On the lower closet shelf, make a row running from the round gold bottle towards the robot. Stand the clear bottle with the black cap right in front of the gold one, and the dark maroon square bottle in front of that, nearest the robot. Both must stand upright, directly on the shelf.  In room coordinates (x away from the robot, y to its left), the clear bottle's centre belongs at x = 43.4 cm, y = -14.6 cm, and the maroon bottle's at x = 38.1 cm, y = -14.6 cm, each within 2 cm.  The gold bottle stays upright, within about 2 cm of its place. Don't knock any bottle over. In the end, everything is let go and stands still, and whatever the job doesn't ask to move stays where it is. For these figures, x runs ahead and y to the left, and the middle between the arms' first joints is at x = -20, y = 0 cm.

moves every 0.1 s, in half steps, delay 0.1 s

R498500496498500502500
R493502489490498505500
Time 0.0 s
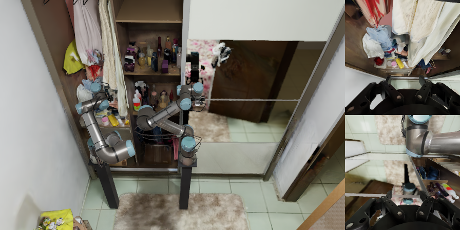C544 R555840644502587550400503500088 L368840644499586550600501501088

R488502479481498510500
R487502471471496511500
R491502469461496510500
R497502474456498506500
R507500485454500500500
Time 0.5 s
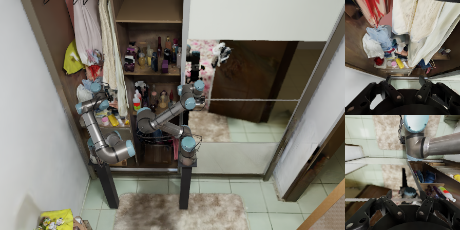C544 R554840640497592540400498498088 L368840644499586550600501501088

R512500501457500494500
R513498513465502491500
R512498517473502491500
R510498515483502492500
R505498512489500495500
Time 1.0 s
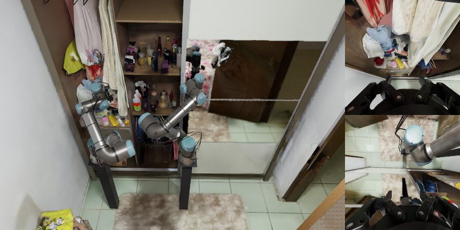C544 R555841640499598519400499499088 L368840644499586550600501501088

R503498506496500496500
R502498504
hold
hold
hold
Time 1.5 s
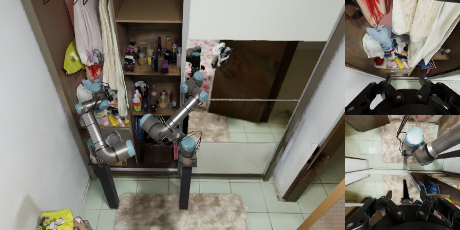C544 R555840641500599517400501499088 L368840644499586550600501501088

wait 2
L500500502
L503504506
L505508514496502498500
L510516525494502499500
L518524536492504499500
L531532549492504499500
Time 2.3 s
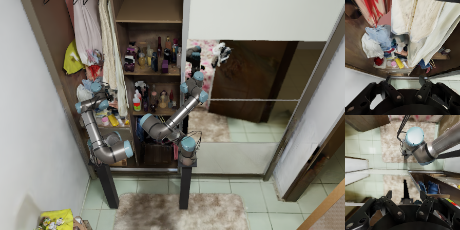C544 R556840641501598517400501499088 L369841645499587549600500500088

L548542560490506499500
L569552568492506501500
L591562571492506501500
L617570571494506503500
L645578564498508502500
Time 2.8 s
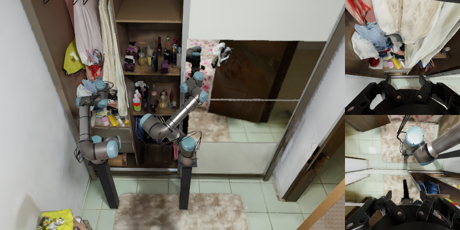C544 R556840641501598517400501499088 L376847654501589546600500498088

L670584552500508504500
L690590534504508504500
L704594512506508501500
L710594492510508501500
L706592470512508499500
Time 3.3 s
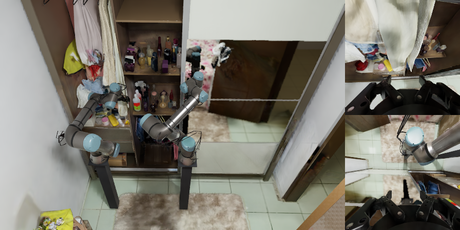C544 R555840641501598517400501499088 L404861661501589546600502493088

L696588453512506497500
L679580440512506497500
L655570437512506495500
L625558442510506495500
L590542453508504497500
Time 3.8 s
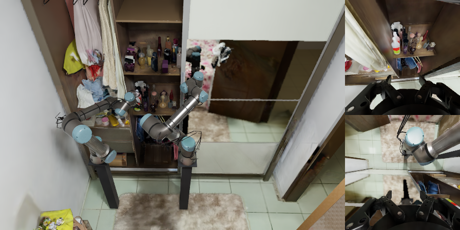C544 R555840641501599517400501499088 L431873654505586551599501490088

L557528468506502497500
L532516481
L515508490
L508504495
L502502498
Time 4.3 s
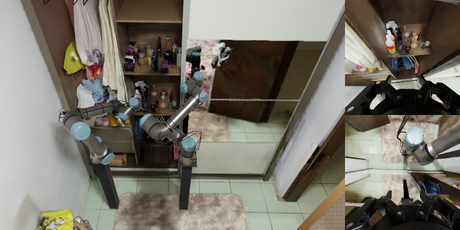C544 R556840641501599517400501499088 L438876650506584553599500489088

hold
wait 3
L505498508
L518492524498498500500
L541484550498496500500
L568474582498492500500
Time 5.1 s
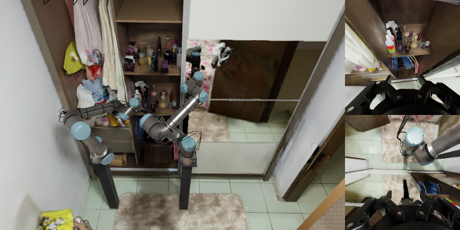C544 R556840641501599517400501499088 L439876651506584553599500489088

L596472615498488500500
L623474649498484500500
L644486679498480498500
L663504705496476498500
L629510664498482498500
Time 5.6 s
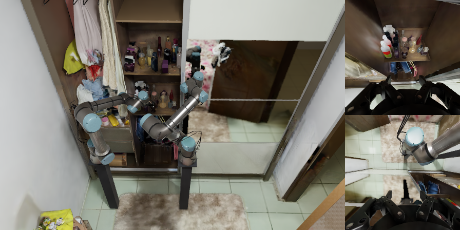C544 R556840641501599517400501499088 L454873669502585552600500496088

L636530676498480500500
L639552687498480500500
L651580706498476500500
L619570665498482500500
L619592671498480500500
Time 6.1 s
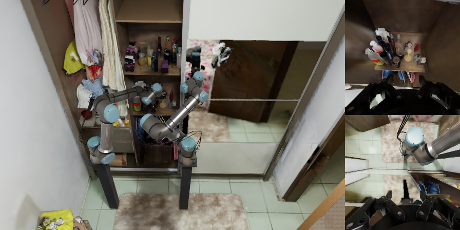C544 R556840641501599517400501499088 L478879700496586551600500508088

L615612670498480500500
L614636676498478500500
L607652672498478500500
L594658656498480500500
L577650633498482500500
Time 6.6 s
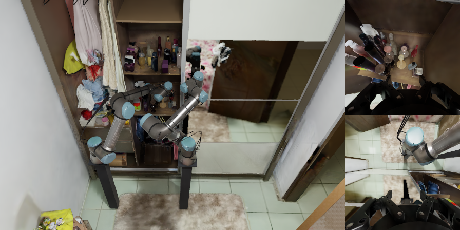C544 R556840641501599517400501499088 L493895723491586550598500517088

L558630605498486500500
L540598577500490500500
L525566548500492500500
L513538527
L507520513
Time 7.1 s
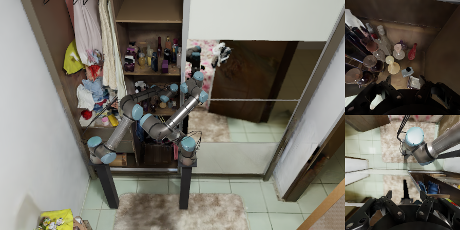C544 R556840641501599517400501499088 L501913737488587548597500524088

L503508508
L502504504
hold
hold
hold
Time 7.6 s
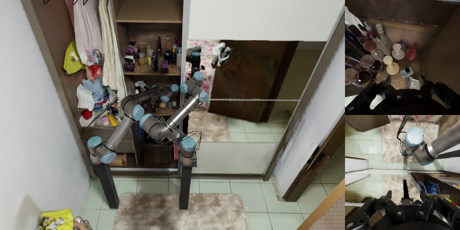C544 R556840641501599517400501499088 L502915739487587548597500525088

hold
hold
L501504506500500500492
L501510512500500500492
L502518520500502500481
L504524524500502500481
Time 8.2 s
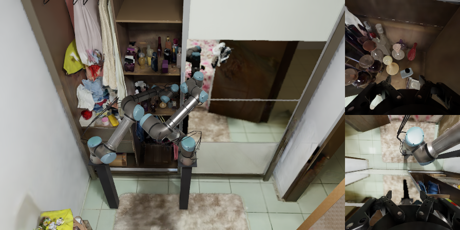C544 R556840641501599517400501499088 L502915739487587548597500526086

L505526528500502500474
L507528529500500500478
L507528531500500500473
L507530531500500500479
L505532530500500500479
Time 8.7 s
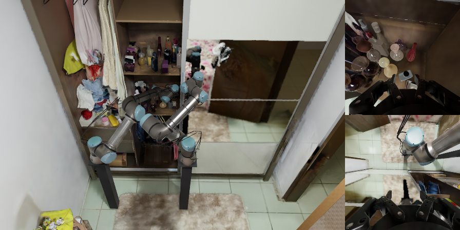C544 R556840641501599517400501499088 L503919744487587548597500525061

L503532528500500500485
L501532526500500500490
L498532522500500500495
L498526518
L499520512
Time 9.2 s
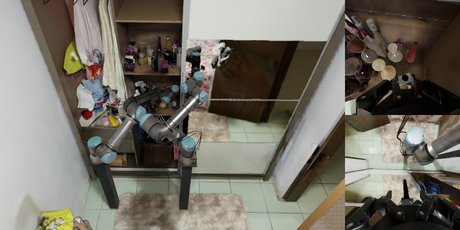C544 R556840641501599517400501499088 L503924748487587548597501525043

L499514508
L501510506
L500506504500500498460
L500504502500500498460
L500502502500500498460
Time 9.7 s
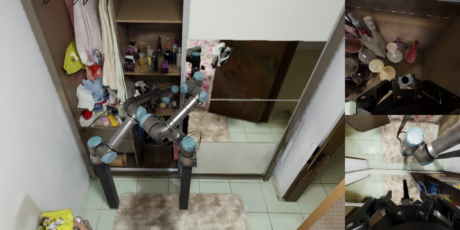C544 R556840641501599517400501499088 L503926749487587548597500525043

hold
L500502500500502500465
L500500498500502500479
L496488502500502500480
L493474507498500500480
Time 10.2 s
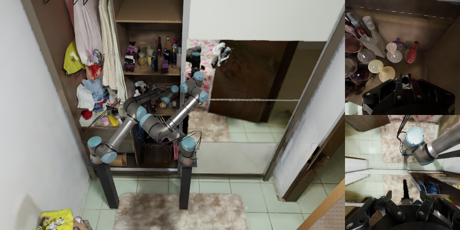C544 R556840641501599517400501499088 L503926749488587549597500525021

L484446506
L478418504
L476408502
L478410498
L484432498
